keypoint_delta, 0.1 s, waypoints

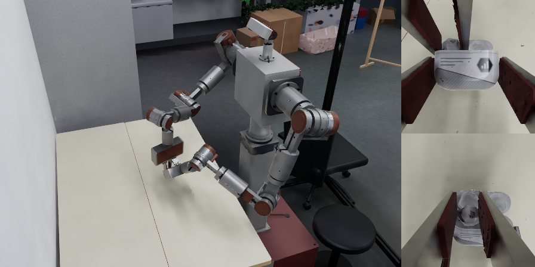R -162 1210 1476, -6 99 15, 81 -4 59, 18. L -132 1218 1456, -38 65 65, 86 -1 51, 53. Camera 1290, 0 56 83, 100 0 0

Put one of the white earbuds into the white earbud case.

R501500499488500493509499508 L500497504467501481537500523
